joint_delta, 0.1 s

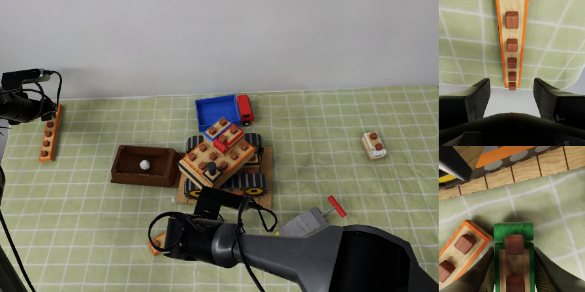R joints 67 122 -83 -24 57 103, 228 55 28, 31 -9 -95, -30 -95 -1, 31. L joints 27 134 -109 -15 43 25, 533 509 67, 49 7 -87, -14 99 0, 54. Camera 13 -3 711, 54 5 -84, 1 -100 -5

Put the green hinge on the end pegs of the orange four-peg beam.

R501507508487495505487 L500500500500500500501
